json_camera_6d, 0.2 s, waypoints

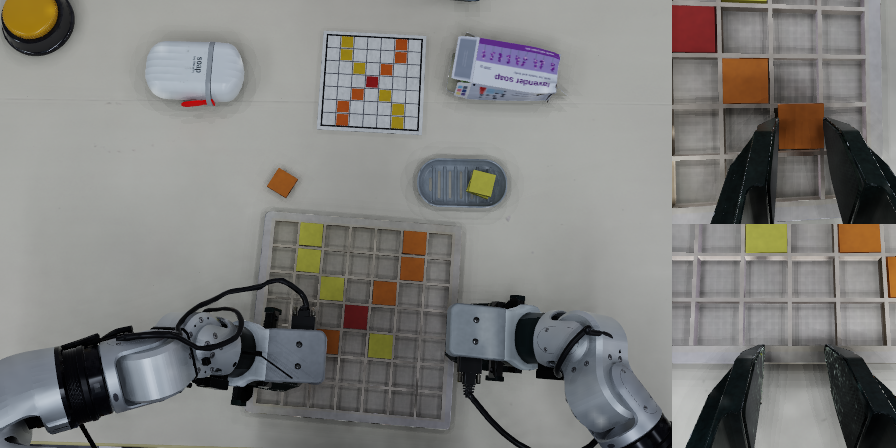R 129 121 836, -59 10 80, 8 -98 18, 34. L -42 153 830, 53 29 80, -10 96 -28, 24. Camera 864, -2 -18 -98
{"right": {"position": [0.129, 0.121, 0.836], "rotation": [-0.804, -0.173, -0.568, 0.082, -0.980, 0.182], "gripper": 0.034}, "left": {"position": [-0.042, 0.153, 0.830], "rotation": [0.845, -0.063, -0.531, -0.102, 0.956, -0.276], "gripper": 0.024}}

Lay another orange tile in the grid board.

{"right": {"position": [0.131, 0.123, 0.839], "rotation": [-0.814, -0.182, -0.551, 0.094, -0.978, 0.184], "gripper": 0.034}, "left": {"position": [-0.046, 0.149, 0.832], "rotation": [0.848, -0.062, -0.526, -0.097, 0.958, -0.270], "gripper": 0.014}}
